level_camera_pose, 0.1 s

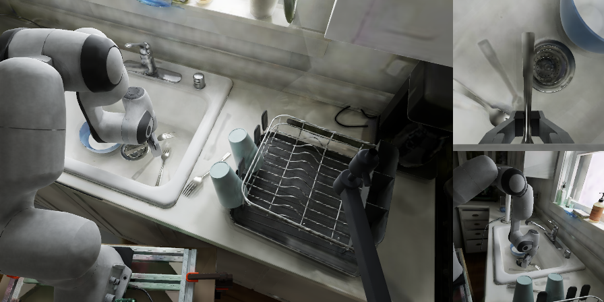R -289 974 624, -1 100 -1, -44 0 90, 8. Camera 848, 0 86 51, 100 0 0
R428744406499600499456500590008

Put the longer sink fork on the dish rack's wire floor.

R429716401492600498486501599002
